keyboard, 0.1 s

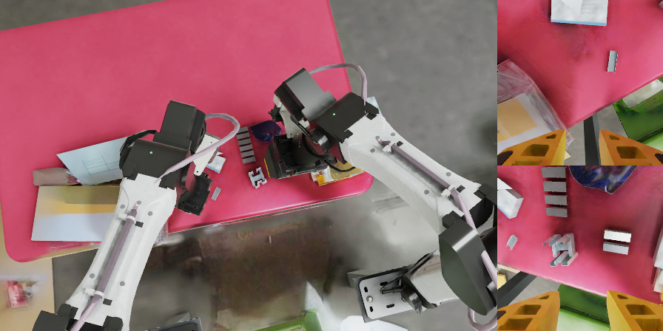R 66 879 175, -33 94 -11, 91 35 25, 32. L -107 858 124, 3 100 1, 92 -2 -40, 21. Camera 959, 0 98 19, 100 0 0

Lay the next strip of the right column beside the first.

R> f5 i1 l5 x1 L> a20 r10 s4 i1 l2
